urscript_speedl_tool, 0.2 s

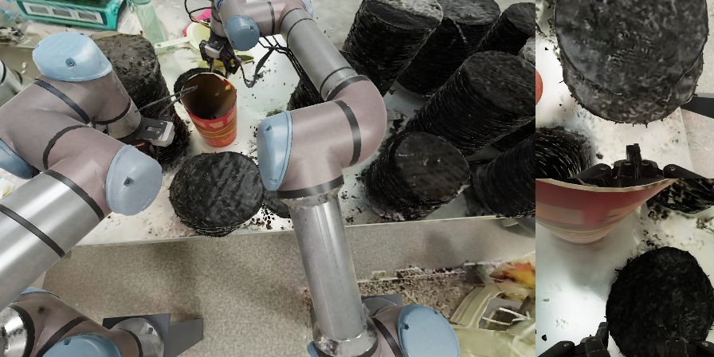R -142 646 718, -21 98 6, -93 -22 31, 51. L -248 551 291, 0 100 0, -14 0 -99, 0. Camera 749, 4 90 44, 100 -4 0

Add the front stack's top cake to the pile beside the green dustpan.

speedl(in_tool([0.068, -0.096, -0.132, -0.04, 0.17, -0.28]), a=5) # right
rq_move(106) # right
speedl(in_tool([0.000, 0.000, 0.000, 0.00, 0.00, 0.00]), a=5) # left
rq_move(254) # left
